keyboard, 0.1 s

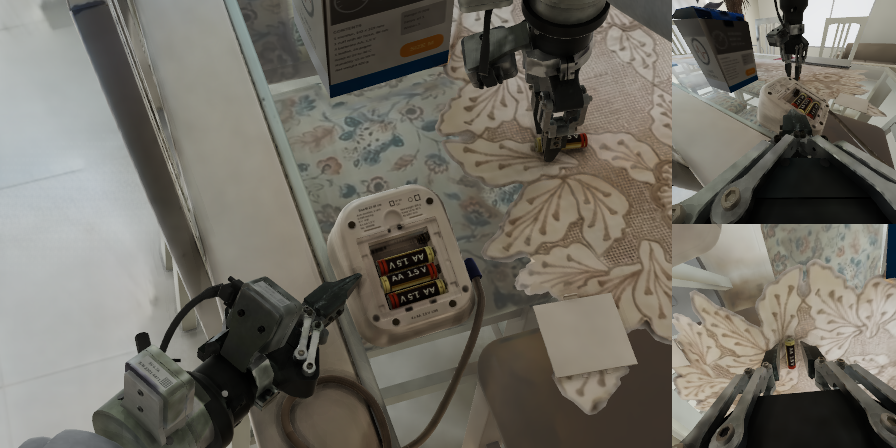R 200 796 614, 9 100 1, -14 0 99, 32. L 16 759 437, 64 23 73, 75 1 -66, 0. Camera 815, 0 84 55, 100 0 0

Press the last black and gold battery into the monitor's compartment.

R> x32
